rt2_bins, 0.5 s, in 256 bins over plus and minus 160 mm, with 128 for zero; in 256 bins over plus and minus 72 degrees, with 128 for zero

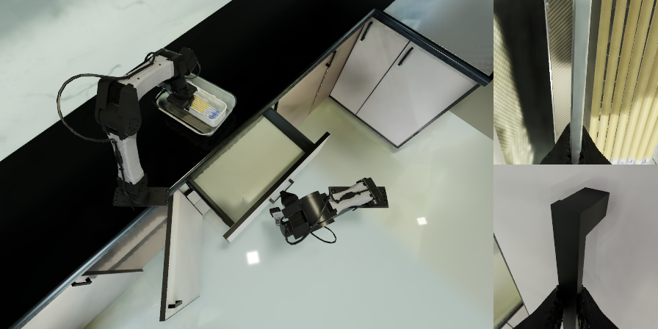R 53 -144 252, 77 40 -50, 37 37 86, 13. L 344 250 478, -2 1 -100, 82 -57 -2, 4. Camera -234 20 1358, 36 0 -93, 0 -100 0

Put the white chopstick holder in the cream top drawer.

0 128 128 128 128 128 128 255 126 124 176 128 128 126 255
